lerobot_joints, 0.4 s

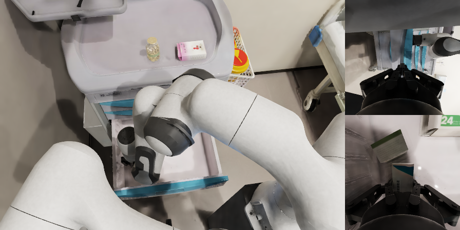R joints 50 88 1 -88 -18 176 25, 293 163 -368, -1 -1 -100, -4 -100 1, 50. L joints -117 98 -12 -96 66 96 27, 15 60 -301, 98 0 -19, 19 0 98, 1. Camera -70 58 769, 46 -6 -88, -13 -99 0
{"right_j1.pos": 50.2, "right_j2.pos": 88.1, "right_j3.pos": 1.3, "right_j4.pos": -88.2, "right_j5.pos": -17.6, "right_j6.pos": 175.6, "right_j7.pos": 25.1, "right_grip.pos": 59, "left_j1.pos": -116.7, "left_j2.pos": 98.2, "left_j3.pos": -11.8, "left_j4.pos": -95.8, "left_j5.pos": 66.4, "left_j6.pos": 95.9, "left_j7.pos": 27.2, "left_grip.pos": 1}

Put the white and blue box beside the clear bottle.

{"right_j1.pos": 50.6, "right_j2.pos": 84.8, "right_j3.pos": 0.9, "right_j4.pos": -92.0, "right_j5.pos": -17.7, "right_j6.pos": 176.8, "right_j7.pos": 25.5, "right_grip.pos": 58, "left_j1.pos": -116.7, "left_j2.pos": 98.2, "left_j3.pos": -11.8, "left_j4.pos": -95.8, "left_j5.pos": 66.4, "left_j6.pos": 95.9, "left_j7.pos": 27.2, "left_grip.pos": 0}
